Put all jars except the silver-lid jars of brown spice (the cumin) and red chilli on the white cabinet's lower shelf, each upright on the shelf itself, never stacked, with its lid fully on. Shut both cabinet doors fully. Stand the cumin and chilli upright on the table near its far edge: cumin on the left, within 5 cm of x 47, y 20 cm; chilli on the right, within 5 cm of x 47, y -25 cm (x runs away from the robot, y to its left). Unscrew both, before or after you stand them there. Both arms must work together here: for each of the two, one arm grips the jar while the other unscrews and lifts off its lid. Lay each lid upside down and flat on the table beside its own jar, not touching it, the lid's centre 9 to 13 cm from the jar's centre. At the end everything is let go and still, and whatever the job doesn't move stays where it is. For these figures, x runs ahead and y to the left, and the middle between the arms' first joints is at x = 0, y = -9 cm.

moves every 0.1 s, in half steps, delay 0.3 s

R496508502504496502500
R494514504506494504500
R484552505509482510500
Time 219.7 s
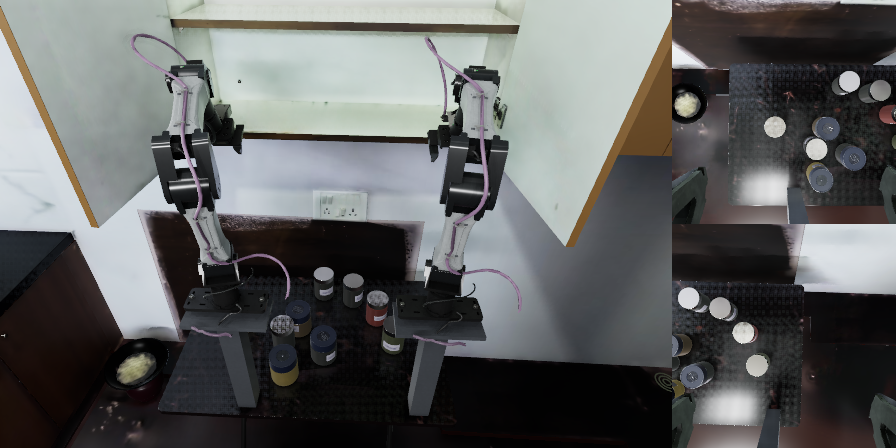C535 R574611481500589545600500499090 L423610490504588548600498496090

R473578511513472515500
R465612512517462517500
R461626522521456519500
R461642528521454521500
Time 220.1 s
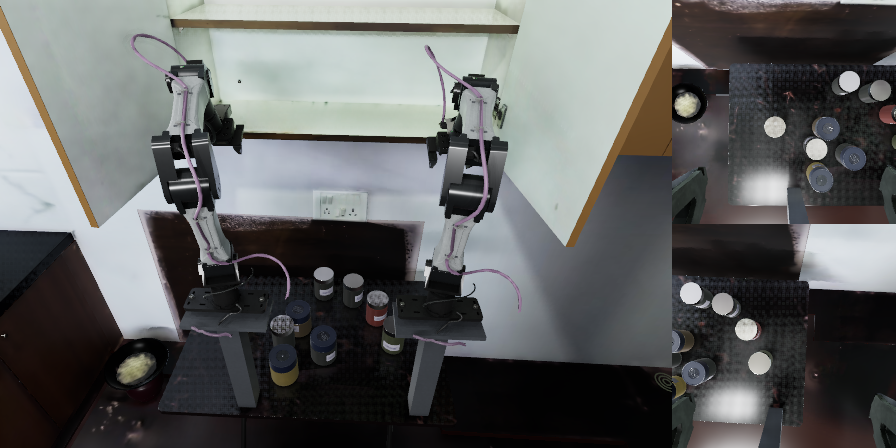C535 R572624480493590542600506504090 L423610490504588548600498496090

R460648532521454521500
R460646530525456517500
R463642526527458515500
R461636524529458514500
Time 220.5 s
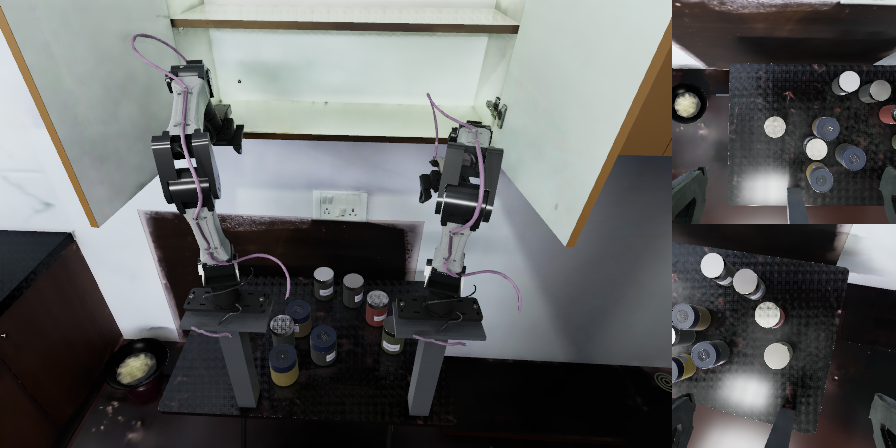C535 R566653478475589537596518522090 L423610490504588548600498496090

R461632526531460512500
R457630524533462512500
R453628524538462510500
R455616526542466508500
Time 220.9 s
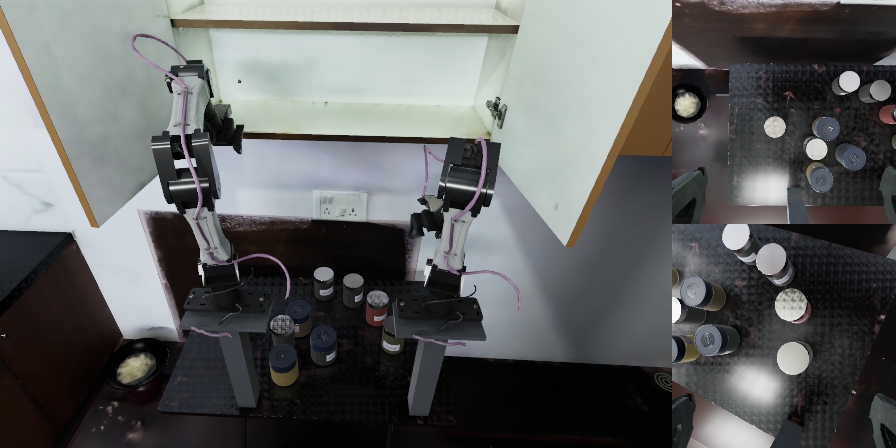C535 R561677475462586533590526536090 L423610490504588548600498496090

R456606532544468506500
R461596526546472506500
R463592520548472506500
R475590513550474505500
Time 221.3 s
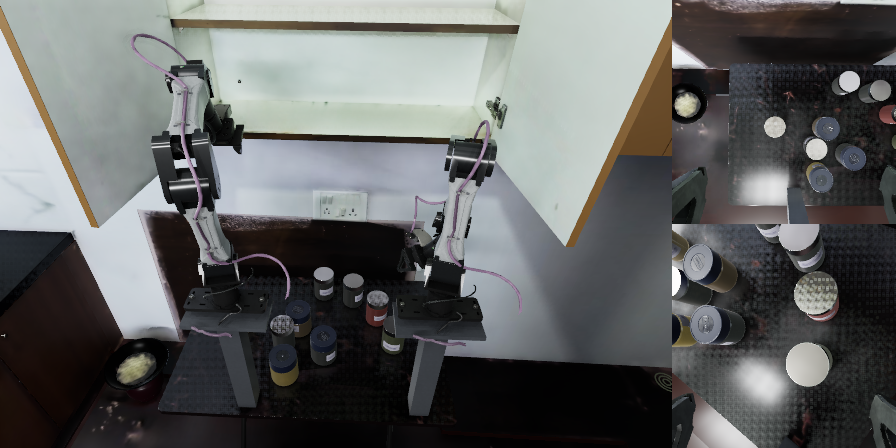C535 R553705470451582529581530550090 L423610490504588548600498496090

R487586511552476503500
R504582506554476501500
R514582491552476499500
R519578473548476504500
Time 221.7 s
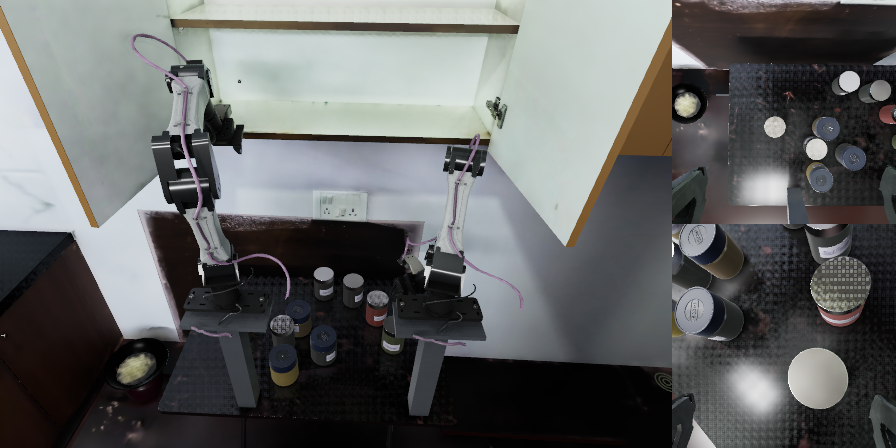C535 R548722465446578531575528560090 L423610490504588548600498496090

R516576455544476510500
R514562463543480512500
R502550466541482514500
R481534473535482516500
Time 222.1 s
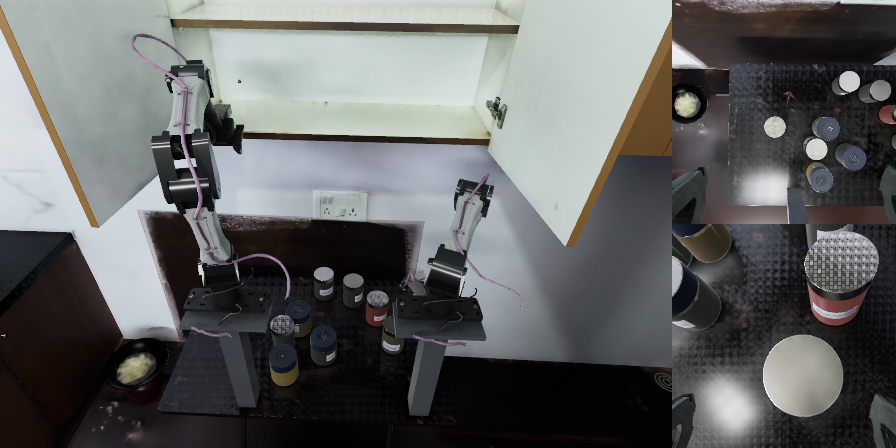C535 R554739462445571543572515567090 L423610490504588548600498496090

R469526482527486517500
R464516490521488515500
R466512498517490511500
R472504501509494510500
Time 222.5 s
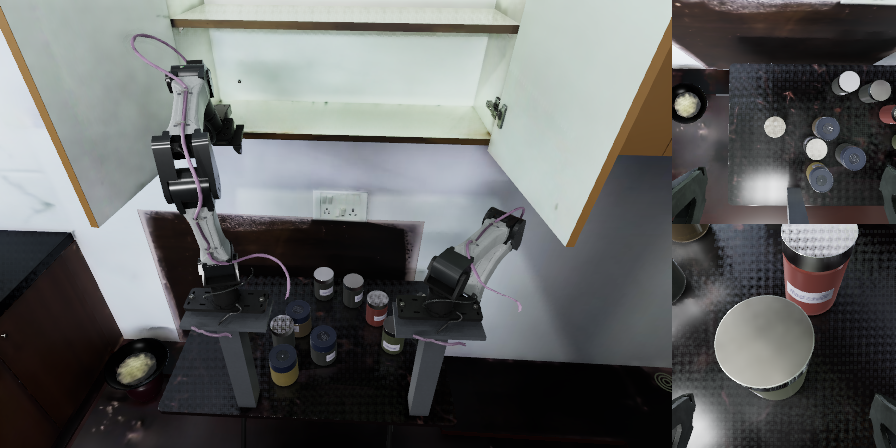C535 R559751460443563553569501573090 L423610490504588548600498496090

R476498501505498510500
R478492497503500512500
R478490495501500514500
R478490493499500516500
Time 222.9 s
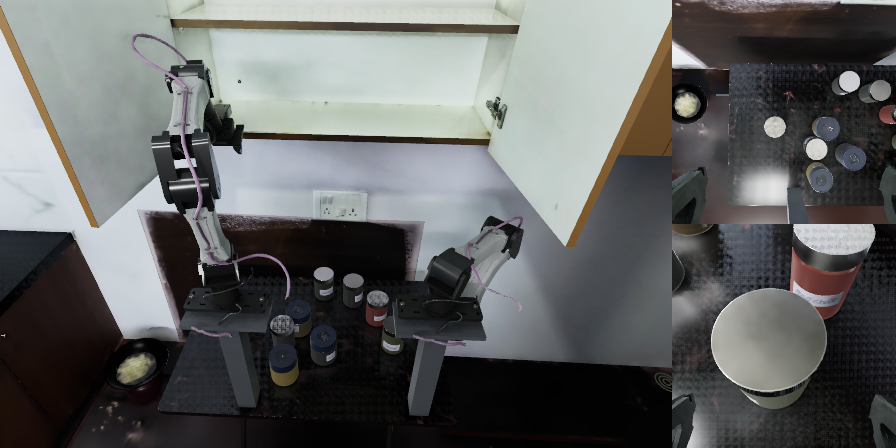C535 R558753460442561554566496575090 L423610490504588548600498496090

R478490493499500516500
R476488491499500516500
R477490489499500514500
R480492491497500510500
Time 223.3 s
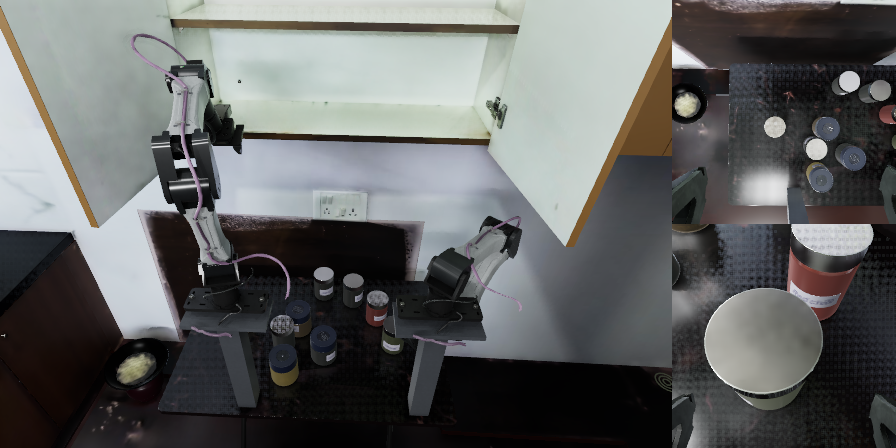C535 R558754461442561555566496575090 L423610490504588548600498496090

R488496493498500506500
R494496498
R498498496
hold
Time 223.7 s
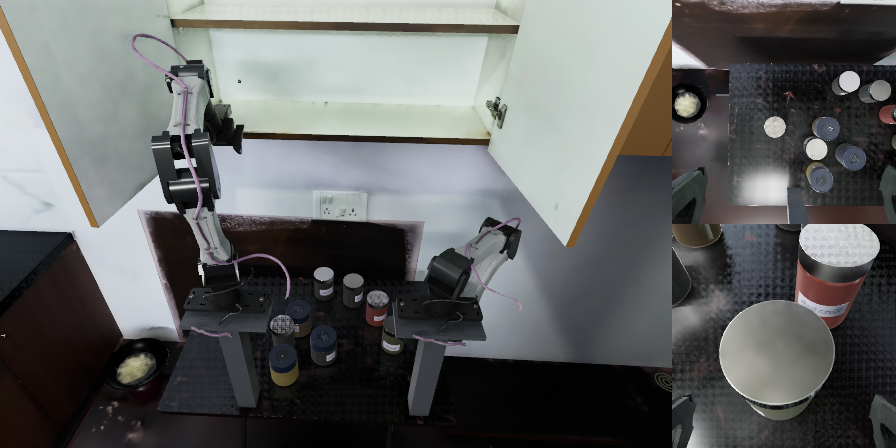C535 R556752460439557554566499575090 L423610490504588548600498496090

hold
hold
hold
hold
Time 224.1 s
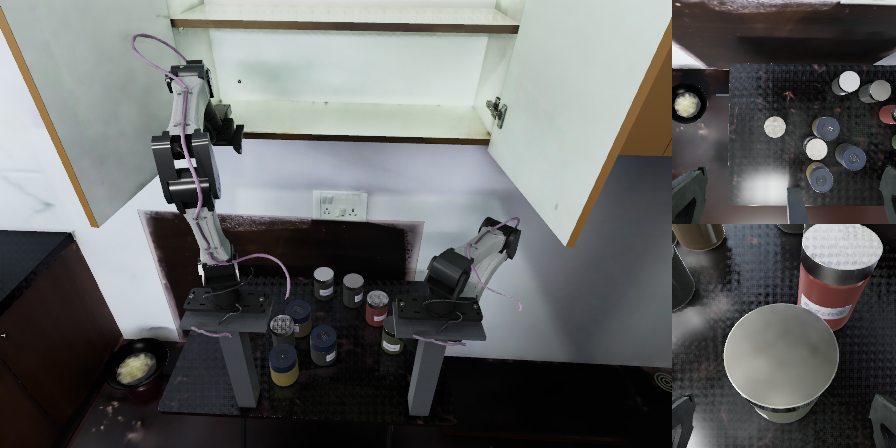C535 R555752460438557554566501575090 L423610490504588548600498496090

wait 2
R500514502
R496526504502500498500
R493546510
R493560518
R495562528504502494500
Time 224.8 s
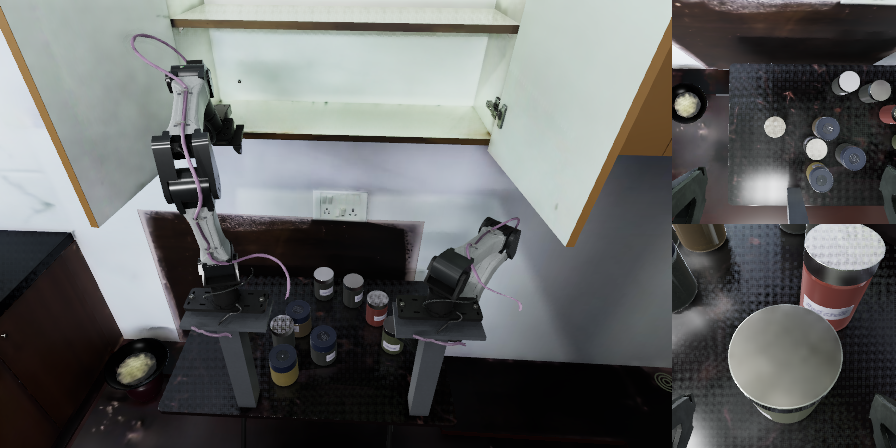C535 R554754459438557554566502575090 L423610490504588548600498496090

R498558534504504494500
R498546538504504494500
R498536544504506494500
R498524544504506494500
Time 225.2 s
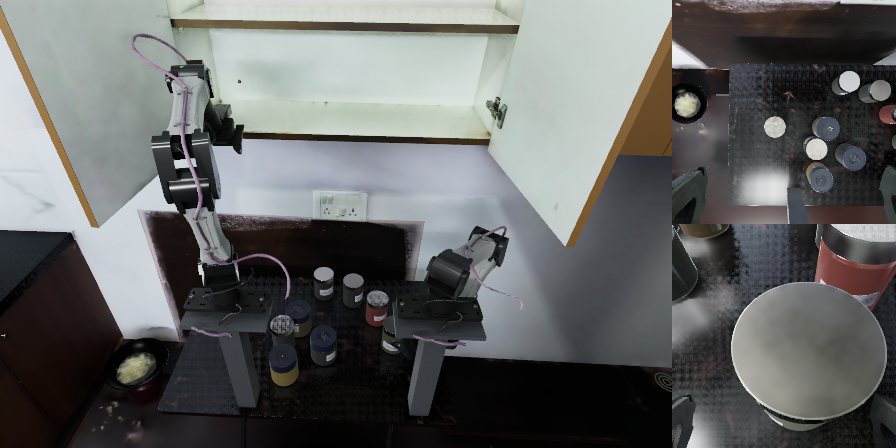C535 R550763459437557552565502576090 L423610490504588548600498496090

R498516542502508492500
R502510540502510494500
R504506538502510494500
R508504532504508496500
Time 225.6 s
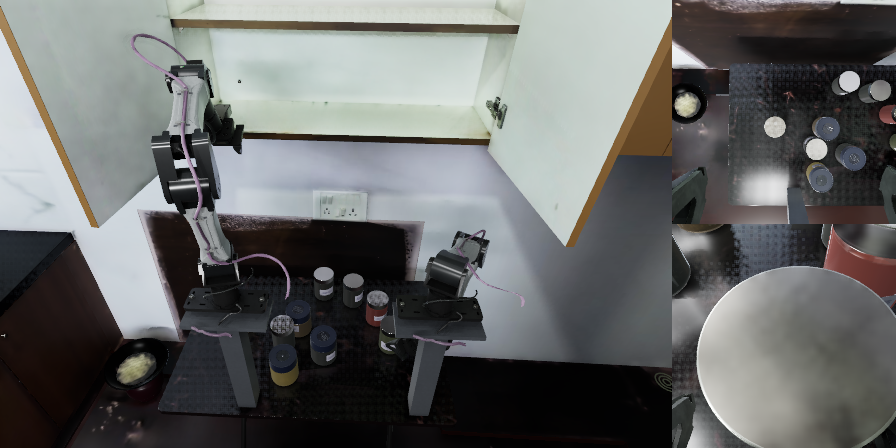C535 R547766462436557551564503577090 L423610490504588548600498496090

R510502531504506496500
R513502527506506494500
R513504525506504494500
R513504523508504492500
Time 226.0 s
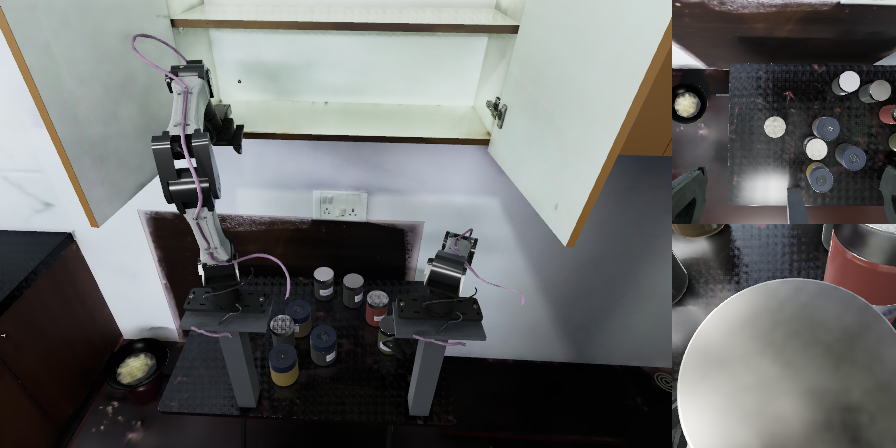C535 R545766464436557551565505576090 L423610490504588548600498496090

R513504521506504492500
R513504521506502492500
R513506521506502492500
R511506519506502492500
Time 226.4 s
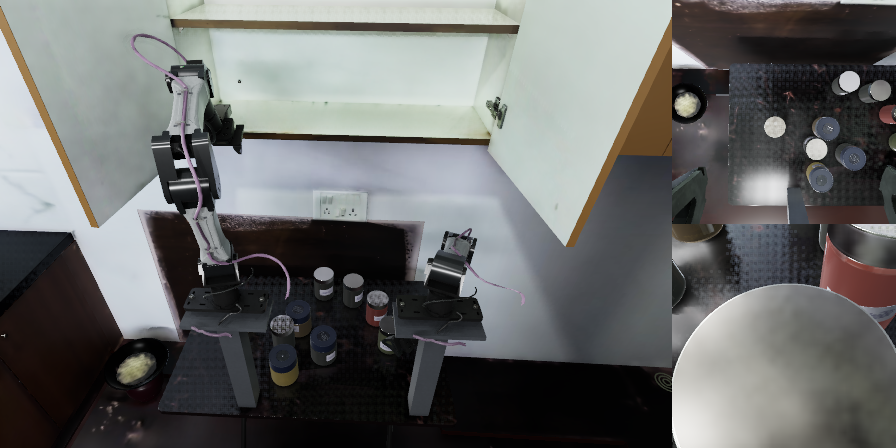C535 R545766465436557552566506575090 L423610490504588548600498496090

R509504512504502494500
R504502504
hold
hold
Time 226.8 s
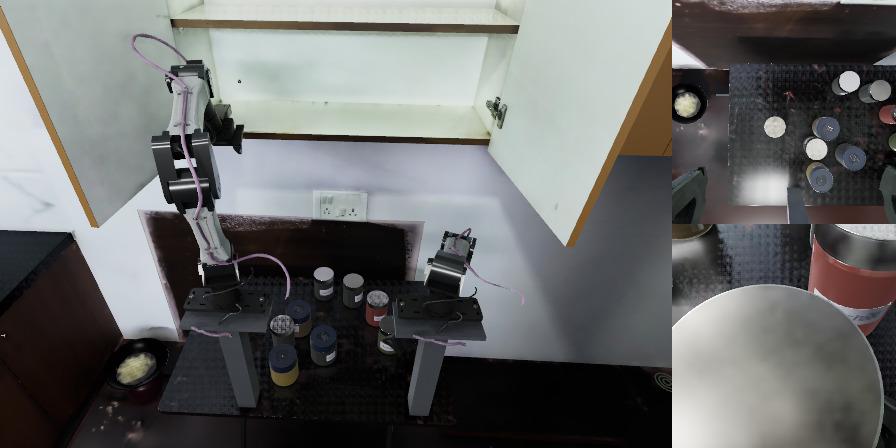C535 R546766467438557554566502575090 L423610490504588548600498496090

R502500502502500498460
R502500502502500498460
R502500502502500500460
R502500502500500500460
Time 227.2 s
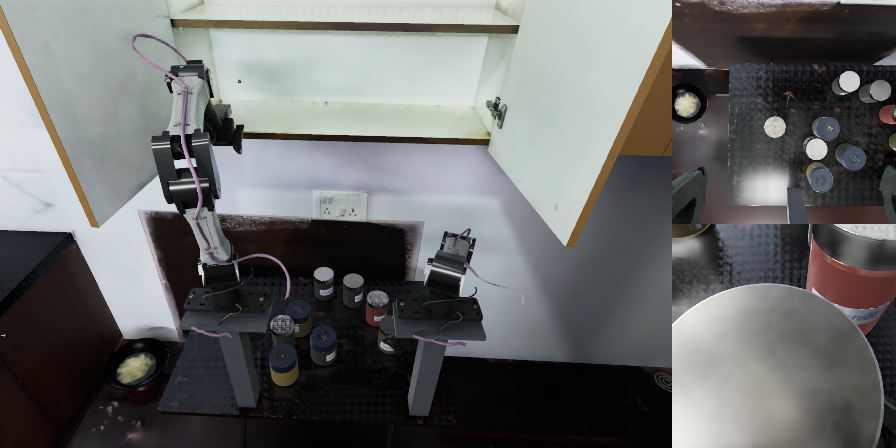C535 R546766467438557554567502575077 L423610490504588548600498496090

R502500502500500500460
R503484510504498498490 L504498502504502498500
R507468520506498498490 L510496503508504496500
R503438518508498500490 L520514505510510493500
